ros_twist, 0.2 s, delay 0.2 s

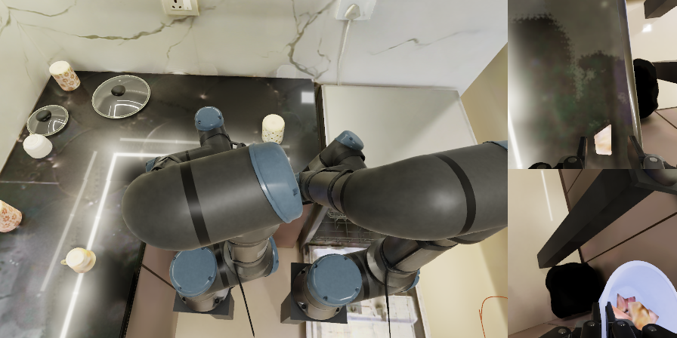R 263 -62 30, -33 54 -77, 22 84 49, 7. L 368 165 27, 0 0 -100, -99 12 0, 40. Camera -145 17 977, 49 3 -87, 6 -100 1

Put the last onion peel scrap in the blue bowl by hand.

right_twist: {linear: {x: 0.221, y: 0.072, z: -0.005}, angular: {x: 0.00, y: 0.00, z: -0.02}}
right_gripper: {position: 0.000}
left_twist: {linear: {x: 0.000, y: 0.000, z: 0.000}, angular: {x: 0.00, y: 0.00, z: 0.00}}
left_gripper: {position: 0.040}
